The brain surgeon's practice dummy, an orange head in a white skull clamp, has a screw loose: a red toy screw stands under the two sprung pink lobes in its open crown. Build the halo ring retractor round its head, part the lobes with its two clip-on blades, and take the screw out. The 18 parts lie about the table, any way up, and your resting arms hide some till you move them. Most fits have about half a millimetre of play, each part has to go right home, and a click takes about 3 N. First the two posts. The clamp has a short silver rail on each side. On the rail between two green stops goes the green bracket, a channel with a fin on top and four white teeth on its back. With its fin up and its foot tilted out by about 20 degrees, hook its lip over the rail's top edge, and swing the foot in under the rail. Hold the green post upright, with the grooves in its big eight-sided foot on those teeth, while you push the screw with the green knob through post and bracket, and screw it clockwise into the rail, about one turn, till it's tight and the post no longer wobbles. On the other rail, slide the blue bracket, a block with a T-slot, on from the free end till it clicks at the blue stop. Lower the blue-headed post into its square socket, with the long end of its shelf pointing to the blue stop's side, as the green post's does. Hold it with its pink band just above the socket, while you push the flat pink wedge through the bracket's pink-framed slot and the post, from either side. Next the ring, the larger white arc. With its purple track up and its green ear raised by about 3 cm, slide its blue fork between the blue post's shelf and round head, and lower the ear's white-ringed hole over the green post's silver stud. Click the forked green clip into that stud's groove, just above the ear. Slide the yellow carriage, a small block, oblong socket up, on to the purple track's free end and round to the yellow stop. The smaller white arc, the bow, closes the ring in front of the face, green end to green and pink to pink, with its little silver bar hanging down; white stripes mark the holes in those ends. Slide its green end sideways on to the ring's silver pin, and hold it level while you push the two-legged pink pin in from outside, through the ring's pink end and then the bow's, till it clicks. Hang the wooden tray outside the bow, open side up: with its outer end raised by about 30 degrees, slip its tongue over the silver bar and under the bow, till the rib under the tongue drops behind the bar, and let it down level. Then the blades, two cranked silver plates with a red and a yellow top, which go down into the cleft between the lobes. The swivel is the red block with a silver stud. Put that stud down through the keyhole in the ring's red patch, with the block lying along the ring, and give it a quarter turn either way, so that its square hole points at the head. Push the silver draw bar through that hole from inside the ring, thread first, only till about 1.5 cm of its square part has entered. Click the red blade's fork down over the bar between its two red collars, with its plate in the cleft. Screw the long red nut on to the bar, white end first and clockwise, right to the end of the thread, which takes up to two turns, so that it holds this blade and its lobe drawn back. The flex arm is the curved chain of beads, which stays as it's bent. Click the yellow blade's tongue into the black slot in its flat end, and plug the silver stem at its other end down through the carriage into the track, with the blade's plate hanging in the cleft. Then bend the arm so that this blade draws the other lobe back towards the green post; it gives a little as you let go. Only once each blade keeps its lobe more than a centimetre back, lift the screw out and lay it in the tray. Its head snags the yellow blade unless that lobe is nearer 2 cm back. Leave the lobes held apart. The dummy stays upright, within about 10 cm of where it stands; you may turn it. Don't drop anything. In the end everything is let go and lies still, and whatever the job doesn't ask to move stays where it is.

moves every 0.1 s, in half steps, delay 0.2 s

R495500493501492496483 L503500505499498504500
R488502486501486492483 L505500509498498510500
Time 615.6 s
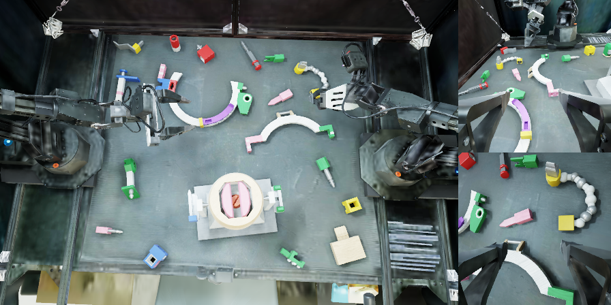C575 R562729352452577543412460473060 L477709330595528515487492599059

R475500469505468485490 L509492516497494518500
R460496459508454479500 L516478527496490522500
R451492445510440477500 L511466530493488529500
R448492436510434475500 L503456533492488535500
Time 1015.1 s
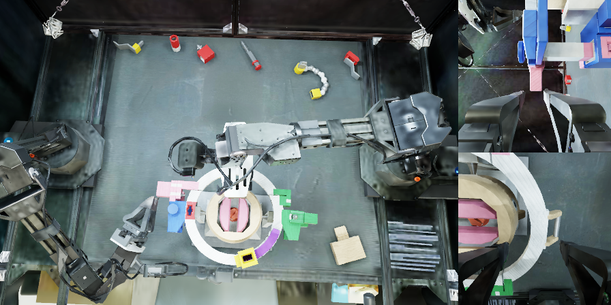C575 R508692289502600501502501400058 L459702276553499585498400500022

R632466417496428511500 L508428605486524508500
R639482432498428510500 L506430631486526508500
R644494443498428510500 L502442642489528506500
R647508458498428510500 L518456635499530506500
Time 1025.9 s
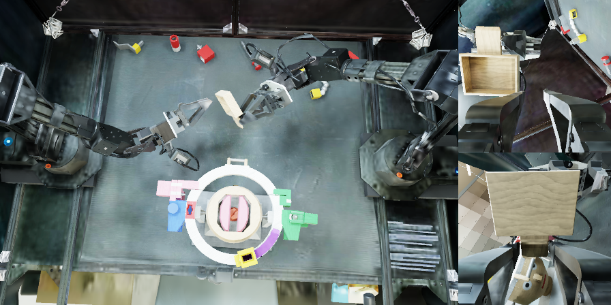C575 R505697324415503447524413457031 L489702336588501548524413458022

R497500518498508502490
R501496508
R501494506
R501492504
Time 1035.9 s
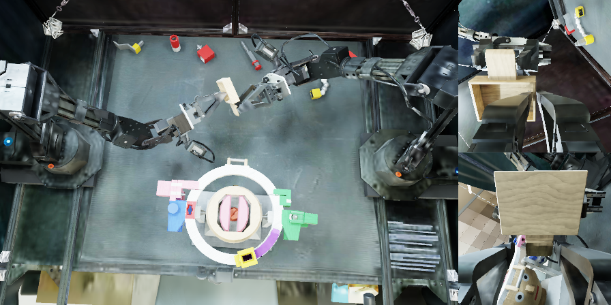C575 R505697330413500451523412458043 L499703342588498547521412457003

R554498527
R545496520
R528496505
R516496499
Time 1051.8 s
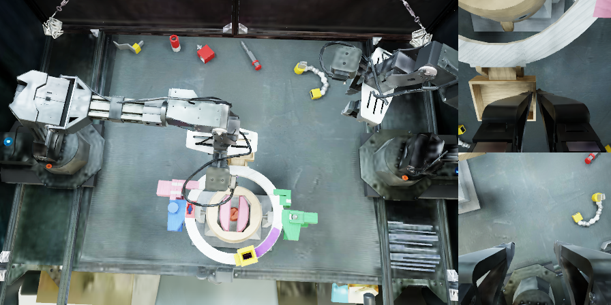C575 R564679325469595509469499405043 L495707305499600500600501496003

L499496504
hold
hold
hold
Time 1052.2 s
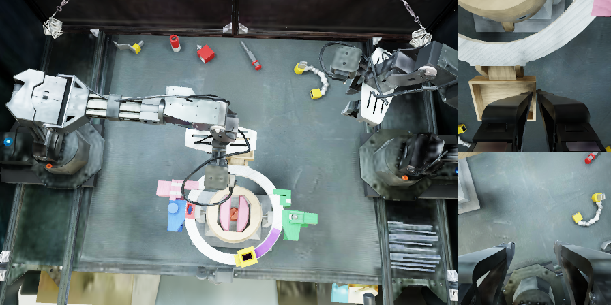C575 R564679325469595509469499405043 L495706305500600499600500496003

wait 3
L499500504
L500500502502500500514
L500500502502500500511
L500500502500500500508
hold
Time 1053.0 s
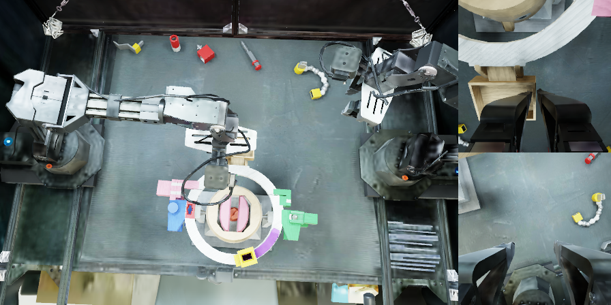C575 R564679325469595509469499405043 L495706305500600499600500496009

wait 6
L500494500
L500490500
L498468500
L502444500
L509438510505486497540
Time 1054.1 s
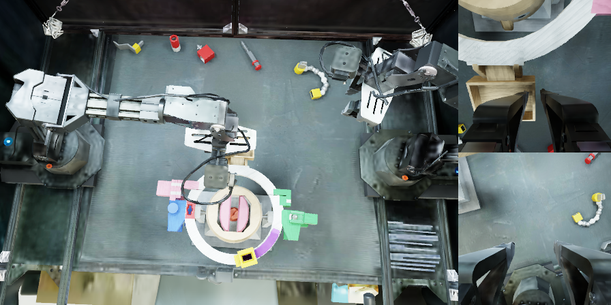C575 R564679325469595509469499405043 L494705306499600499600501496013

L511444520509474495540
L518470538515454494532
L522494550519440495513
L525512557523432496500
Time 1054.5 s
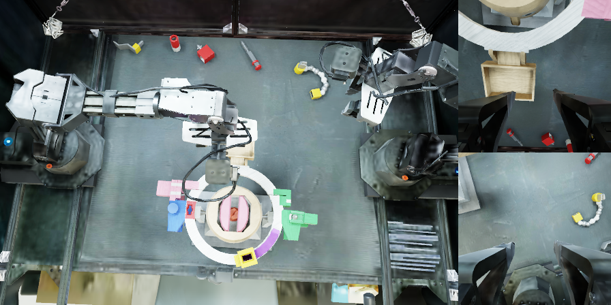C575 R564679325469595509469499405043 L495695308501600504599498510054

L526512559523430494500
L526512559524432490500
L525510557525432486500
L524508559525432484500
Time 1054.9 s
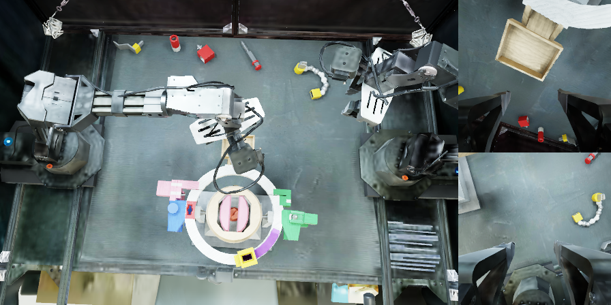C575 R564679325469595509469499405043 L499696318501598517586491550058

L525506557523432482500
L523506557524432480500
L523506557524432478500
L519510556524432476500
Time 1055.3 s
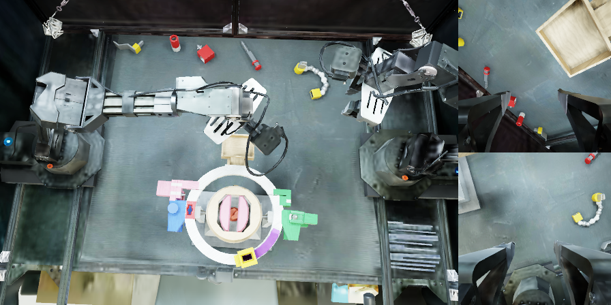C575 R564679325469595509469499405043 L502696326501596529561476576058

L517512556524432476500
L515522557524432478500
L512528561524432480500
L506536562522432479500
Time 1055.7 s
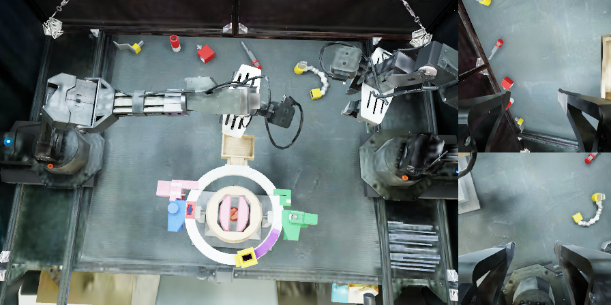C575 R564679325469595509469499405043 L504698335499591542520459589058

L501542563521430481500
L499548563524430480500
L495548564526432480500
L494548562528434480500
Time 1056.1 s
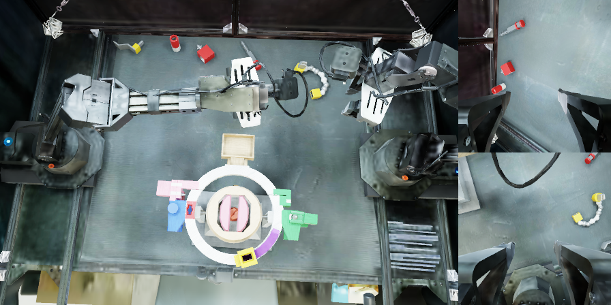C575 R564679325469595509469499405043 L505704346490586550477449583058

L494548562530434479500
L491548563532434477500
L489546563532434477500
L487544563535436475500
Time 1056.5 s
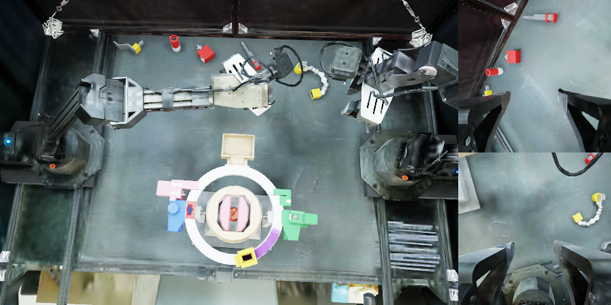C575 R564679325469595509469499405043 L503713358477579556436444553058

L485546564537438476500
L485544562541440475500
L483546564543440477500
L481544562543442475500
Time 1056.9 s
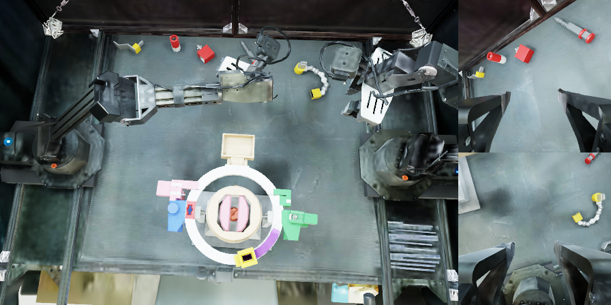C575 R564679325469595509469499405043 L500720367467573559416449517058

L479544563545444475500
L477540563547446474500
L475542563549448474500
L473542560551450474500
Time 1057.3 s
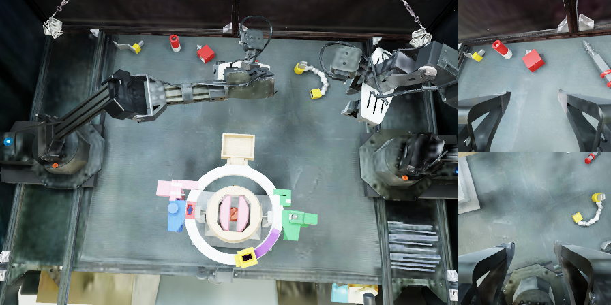C575 R564679325469595509469499405043 L495728378455564562411467469058

L471542562551452474500
L473540554541464483500
L471540550530476489500
L478532537519488495500
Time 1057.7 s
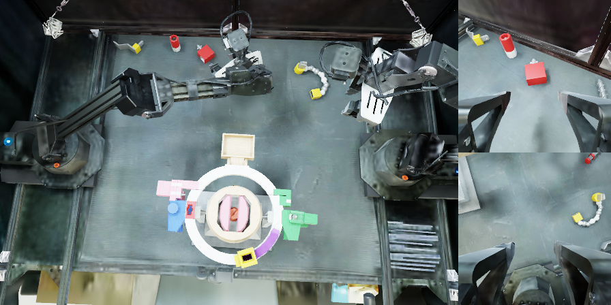C575 R564679325469595509469499405043 L490735387447556564420491441058

L481530527510496500500
L490520512506500503500
L495514505503502505500
L498508502
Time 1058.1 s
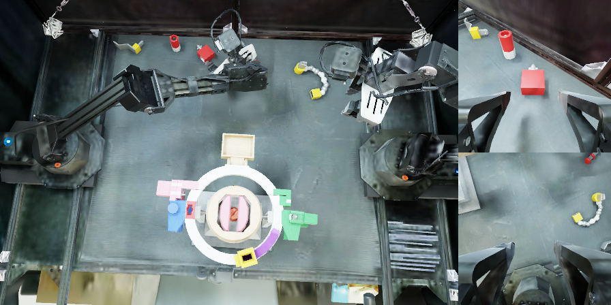C575 R564679325469595509469499405043 L487739392444553564425501434058

L496506501503500505500
L496506501503500505500
L498504502505500505500
L496506501503500505500
L498504502
L498504502
L498504502
L498504502
L498504502
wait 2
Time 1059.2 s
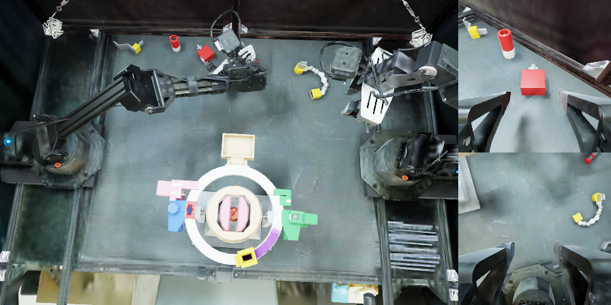C575 R564679325469595509469499405043 L486740393444552564425501434058

hold
hold
hold
L499504504
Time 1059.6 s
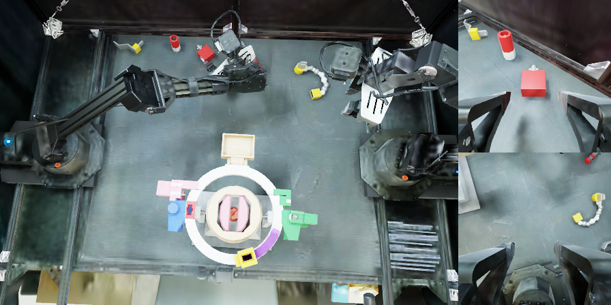C575 R564679325469595509469499405043 L486741393443551565425501434058

L495508503
L493512507
L488514508
L486514512
L488508510
L488508512
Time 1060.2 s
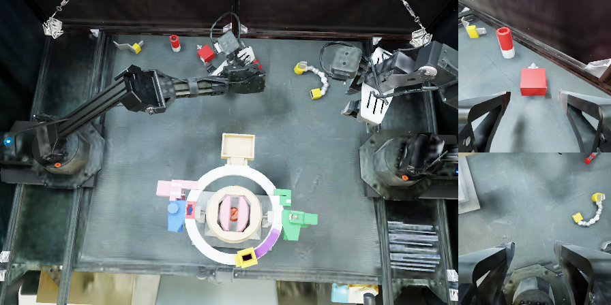C575 R564679325469595509469499405043 L486743393444551565425501434058

L488508510
L486510512
L486512512
L486508512
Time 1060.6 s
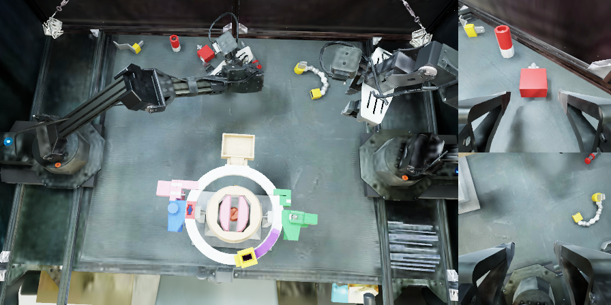C575 R564679325469595509469499405043 L484745395444551565425501434058

L488508512
L488508512
L488510512
L488510512
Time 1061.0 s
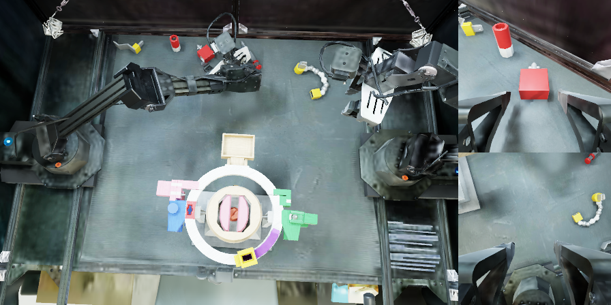C575 R564679325469595509469499405043 L483747396444551565425501434058

L488510512
L488512512
L486514512
L486516510
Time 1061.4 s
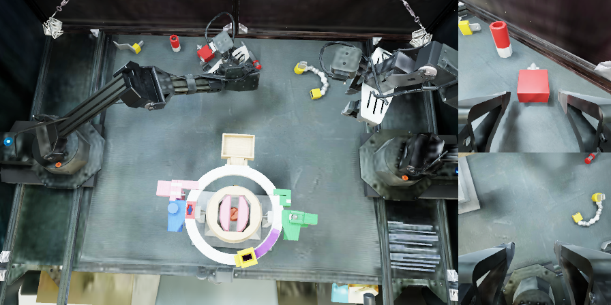C575 R564679325469595509469499405043 L482748398444551565425501434058

L488512508
L491508505
L491508503
L493504503
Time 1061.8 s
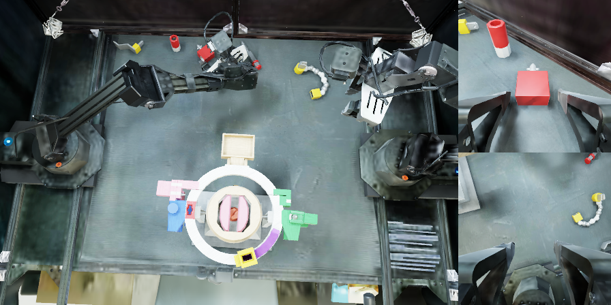C575 R564679325469595509469499405043 L481749399444551565425502434058

L493504503
L491506503
L493504503
L493504503
L491504503
L493504503
L491504503
L493504503
L493504503
L493504503
L493504503
L493504503
L493504503
L494504501
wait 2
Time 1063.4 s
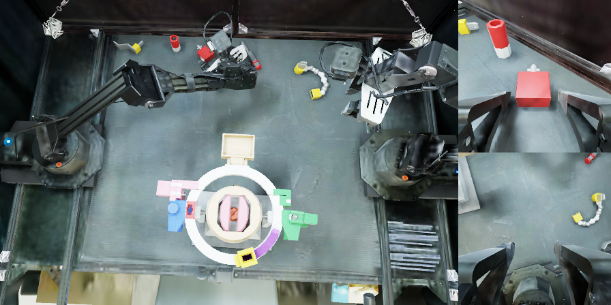C575 R564679325469595509469499405043 L481750399444551565425501434058

hold
hold
L502498498500500500460
L502498498500500500460
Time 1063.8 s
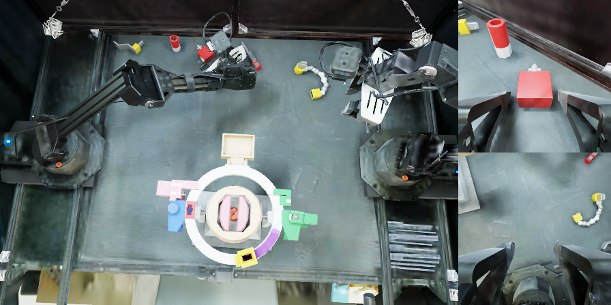C575 R564679325469595509469499405043 L480750399443551565425500434058

L500498500500500500460
L500498500500500500461
L500498500500500500461
L502496500500500500461
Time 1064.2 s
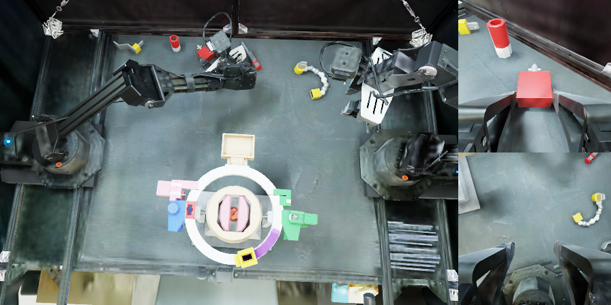C575 R564679325469595509469499405043 L480750399443551565425500434040

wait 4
L502492500
L502488500
L517464483
L534442465
L554422444491518507490
L569412429480536513490
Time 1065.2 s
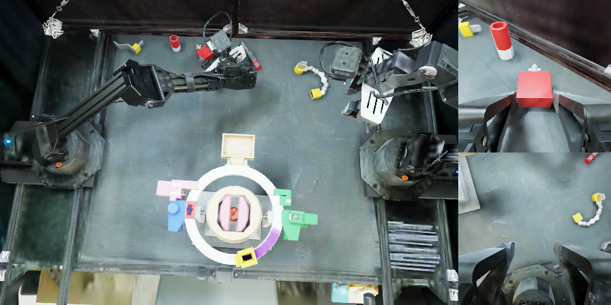C575 R564679325469595509469499405043 L480748399442550564426499433040

L572406421472552520490
L568402424470558521490
L557406429469560525490
L548412431471562528490
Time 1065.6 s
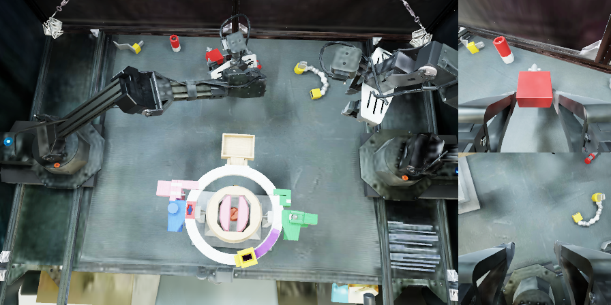C575 R564679325469595509469499405043 L491736387451553569413476457040

L543412428475564530490
L541412426477564530490
L537414425479564531490
L535414425480566531490
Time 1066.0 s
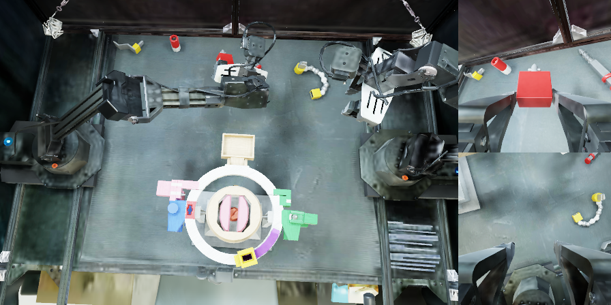C575 R564679325469595509469499405043 L497725377464557574411454492040

L529414426482566531490
L527414425486566532490
R491500507502492498500 L521416424489566531490
R484502513505484497500 L519418422491568531490
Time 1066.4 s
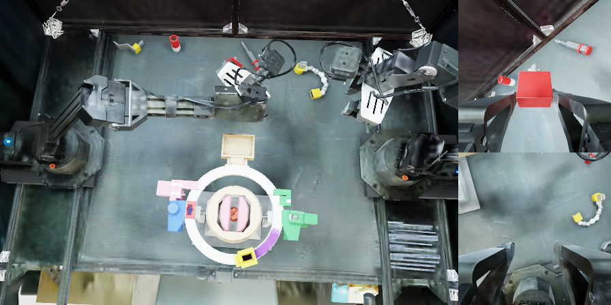C575 R564679325469595509469499405043 L502714365480560577430436532040

R466502531511470494500 L517420422493568531490
R452504545517458493500 L513420423495568532490
R440510557522446490500 L511422423499568532490
R432514566524440488500 L507422424501568531490
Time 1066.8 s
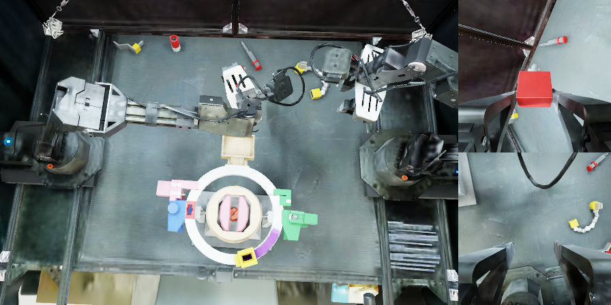C575 R560680328472595509483504402043 L505703353497563578467426558040

R431520573524436488500 L505424426503568531490
R430524575522436488500 L503426423505568529490
R432528578522436488500 L499428425507568530490
R436532578521436485500 L497430424509568530490
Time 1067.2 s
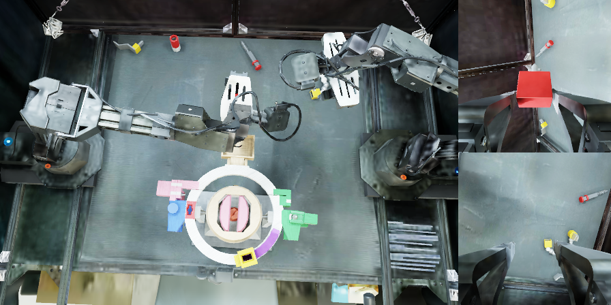C575 R549684339476596511523517404043 L505691341514564576511423563040

R438538581521434485500 L493430424511568528490
R441542581519434485500 L490434425514568527490
R445544584519436485500 L486440425516570527490
R447548582519436485500 L486446425518570527490
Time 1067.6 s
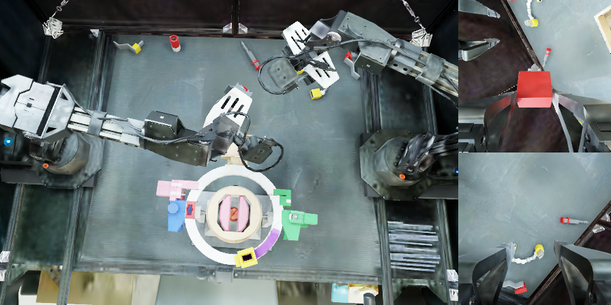C575 R538692353480597513563523426043 L504681329530564571552427544040

R452552581516434487500 L486462425515568529490
R456556582516434487500 L485476424515566531490
R462560583515434486500 L485496420513566533490
R466564581515434484500 L487510419510566534490
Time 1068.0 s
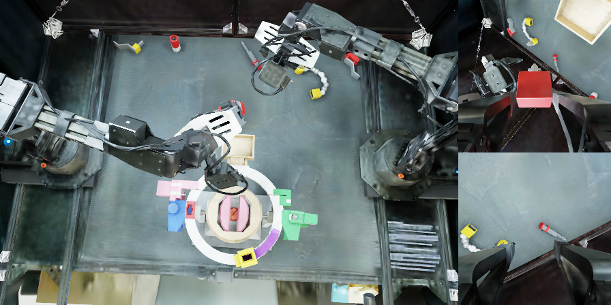C575 R527705369485598515593519468043 L500673317546565561580440504040

R472568580513434484500 L486520416510568534490
R474570579513434484500 L484524416508568534490
R479574578513434486500 L478524413509568532490
R483574576513434486500 L477524411509570530490
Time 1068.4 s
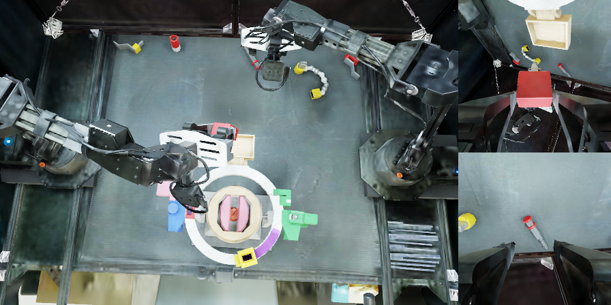C575 R522718381489598515599510506043 L497675307551571549586458470040

R489568563508450489500 L473526410511572528490
R494560550507466493500 L471526410512572526490
R495536530504484499500 L466524411510572524490
R495516517504494501500 L463524410510574522490
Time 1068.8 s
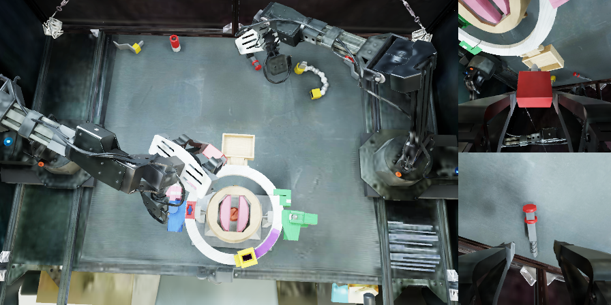C575 R518737393492599515590500544043 L492680293553579531568482429040

R496496510 L459522410509576518490
R497482508 L457522409509576518490
R499478506 L458520416508570514490
R499478504 L457518422508566512490
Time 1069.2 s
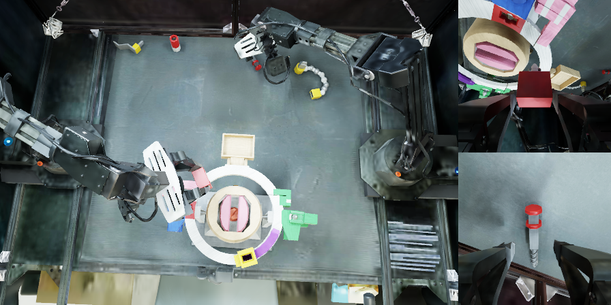C575 R518742394493599515589499546043 L486682282553583516536495407040

R499478504 L466514437505550507490
R499478504 L474510451501536504490
R499478504 L485506467500520502490
R499478504 L492506476498510502490
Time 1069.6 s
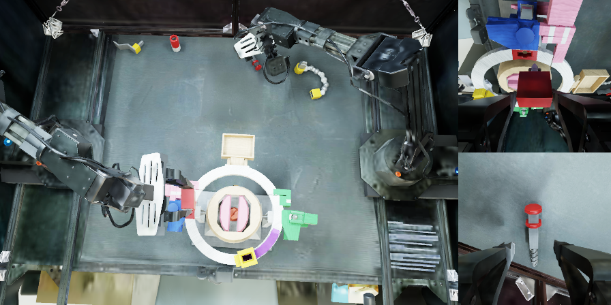C575 R518742394493599515589499546043 L479685272550586502499502400040

R499478504 L495506483
R499478504 L497504483
R499478504 L496504485
R499480504 L497504483
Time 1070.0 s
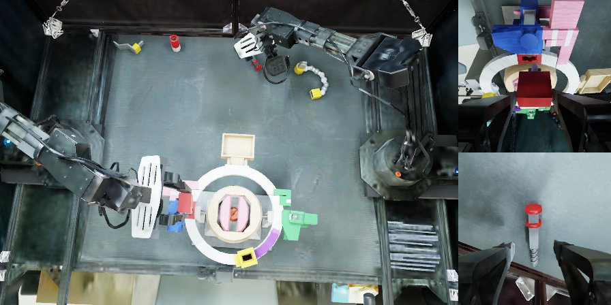C575 R518741394493599515589499546043 L478685271550587500497502400040

R499484504 L497504483
R499488504 L497504483
R499488504 L496504485
R499488504 L496504485
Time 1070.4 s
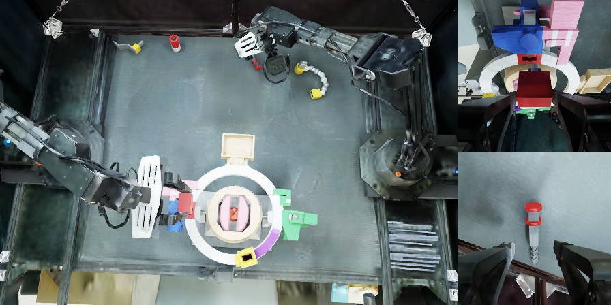C575 R518740394492598516589499546043 L478685271550587500497502400040

R500488502 L498504487
R500488502 L500504490
R500490502 L498504487
R500492502 L500504490
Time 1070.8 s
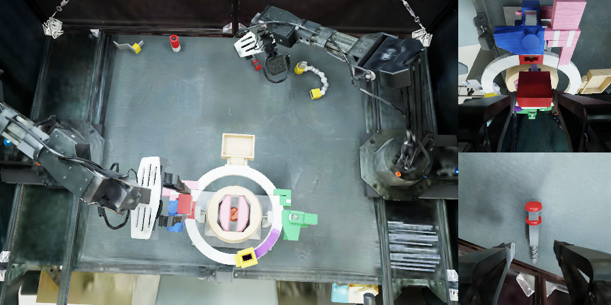C575 R518740394492598516589500546043 L478685271550587500496502400040

R502492502 L500504490
R500492502 L500504490
L500504490
L498504489
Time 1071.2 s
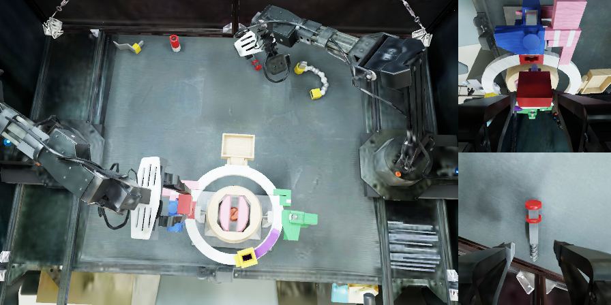C575 R518739395492598516589500546043 L478685271550586500496502400040

L498504489
L498504489
L498504489
L500504490
L499504492
L501504496
L501504496
hold
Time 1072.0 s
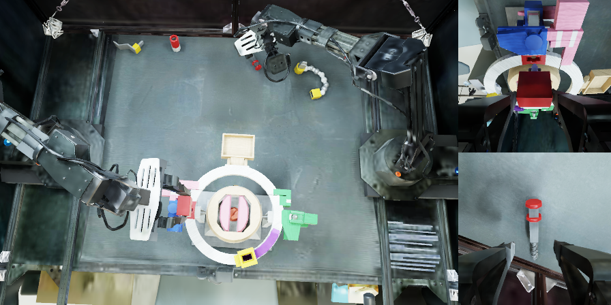C575 R518739395492598516589500546043 L478685270550587499495501400040

L503508496500502498490
L505510495499502494490
L505512495499502494490
L505508495
L502508498
L502508498498500498490
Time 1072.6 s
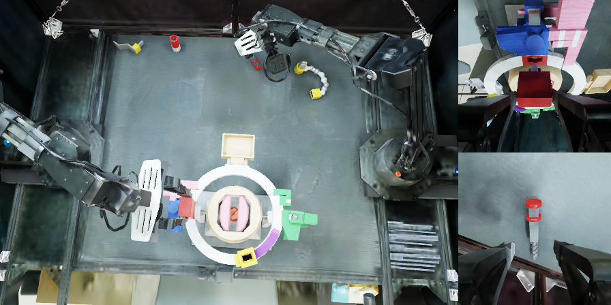C575 R518739395492598516589500546043 L479687269552585498494501400040

L500506498
hold
hold
hold
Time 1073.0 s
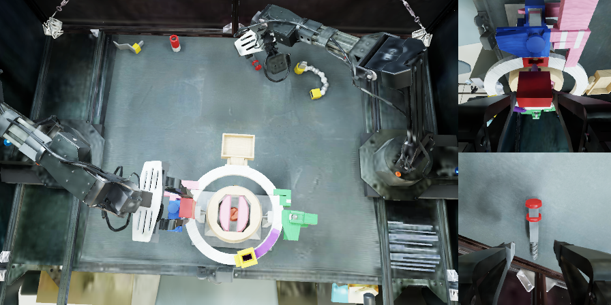C575 R518739395492598516589500546043 L479688269553585498494501400040

hold
hold
hold
hold
hold
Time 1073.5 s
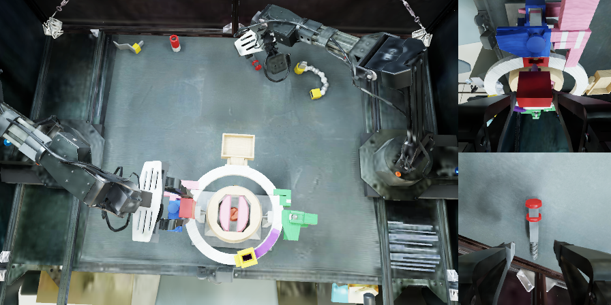C575 R518739395491598516589500546043 L479688269553585497494501400040

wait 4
R500506500
R500512500
R500518500
R502526500
R504530499
R505538497496498497500
R507542495
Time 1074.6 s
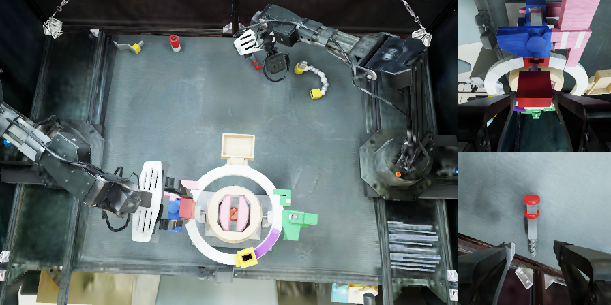C575 R517738396490598518588501547043 L479688269553585497494501400040

R509548495495498495500
R511548494495500493500
R511544494495500493500
R511542496495502495500
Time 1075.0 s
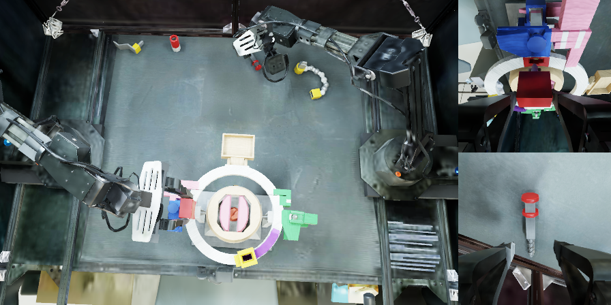C575 R516741396489598518588501548043 L479688269553585497494501400040

R511546494495502495500
R509548493495502495500
R513546496495502493500
R511546496495502493500
